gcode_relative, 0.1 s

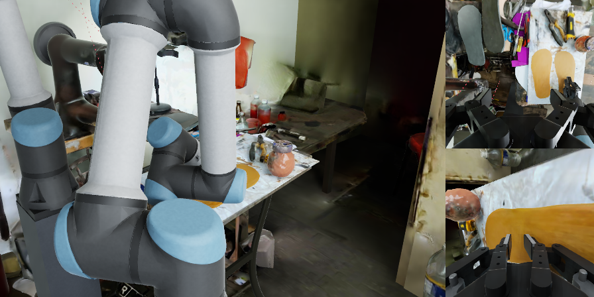R 376 28 37, 70 7 -71, -71 -1 -71, 22. L 451 297 438, 0 0 -100, 10 -99 0, 85. Camera -329 -755 596, 61 68 -40, 74 -67 0

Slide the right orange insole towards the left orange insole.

T1 G91 G1 X0.1 Y0.1 Z4.3
